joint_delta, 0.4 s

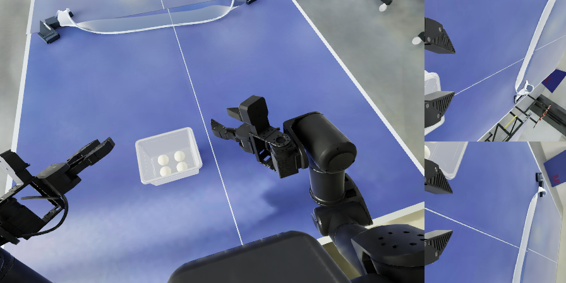R joints -15 -19 0 -141 -93 87 -62, 459 -108 210, 79 31 -54, 38 -92 3, 56. L joints -9 25 36 -125 79 89 3, 472 249 208, 70 -57 -42, -35 -80 49, 58. Camera 148 12 747, 41 -12 -91, -27 -96 0

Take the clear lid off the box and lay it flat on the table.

R406472666587387425371481 L475601444687606503462481
